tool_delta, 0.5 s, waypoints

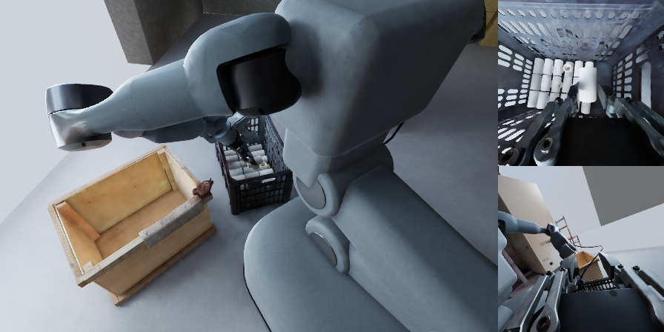R 87 429 821, -92 -7 -39, -39 31 87, 48. L 15 724 663, 46 86 21, 36 3 -93, 33. Camera 906, 0 75 66, 100 1 0

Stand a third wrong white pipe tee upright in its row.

R511511486500499482501 L478506546503479511489
